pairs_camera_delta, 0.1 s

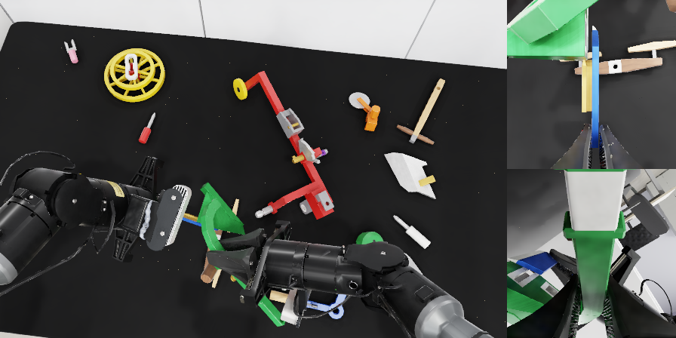R -46 117 644, -92 -5 39, -35 53 -77, 14. L -127 67 705, 41 17 90, -31 95 -4, 4. Camera 800, 0 -36 -93

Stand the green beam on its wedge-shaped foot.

R: position x=+0 y=+0 z=+0 grip=-14 | L: position x=-4 y=-2 z=+1 rotation rx=+0.0 ry=+0.9 rz=+0.3 grip=-4
